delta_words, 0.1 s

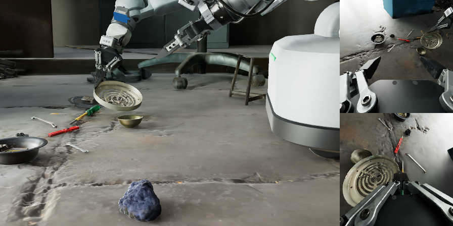R -223 196 1355, -33 79 -51, -94 -31 13, 2. L -13 80 1022, -76 59 27, 30 -5 95, 101. Camera 303, 0 20 98, 100 0 0

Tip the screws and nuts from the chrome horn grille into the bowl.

R left 10 up 7 near 8 tipaway 2 ccw 2 tipleft 2 close 2
